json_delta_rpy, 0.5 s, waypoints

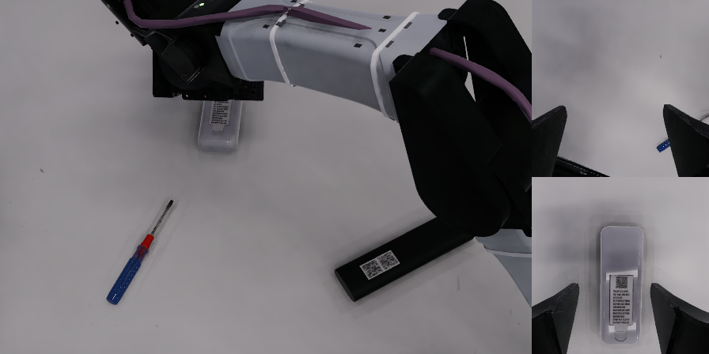R 420 57 50, 70 -6 -71, -8 -100 1, 72. L 247 329 176, 58 25 -77, 49 -86 9, 92. Camera -124 7 696, 53 -1 -85, -2 -100 0

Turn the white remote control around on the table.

{"right": {"position": {"x": -4.0, "y": -4.3, "z": -25.8}, "rotation": {"roll": 0.0, "pitch": 1.0, "yaw": -1.0}}, "left": {"position": {"x": 0.0, "y": 0.0, "z": 0.1}}}
